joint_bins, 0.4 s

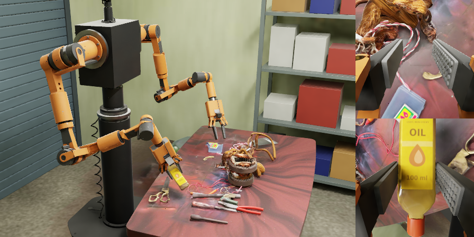R joints 112 -75 -102 -98 41 95 66, 386 -178 99, 22 42 -88, -67 -60 -45, 42. L joints -95 -79 118 -117 -23 84 15, 485 227 129, 34 -43 -84, -78 -63 0, 37. Camera 938 -1681 939, -32 88 -34, 94 34 0

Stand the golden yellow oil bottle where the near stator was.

129 124 129 129 129 129 131 113 128 128 128 128 128 128 128 132
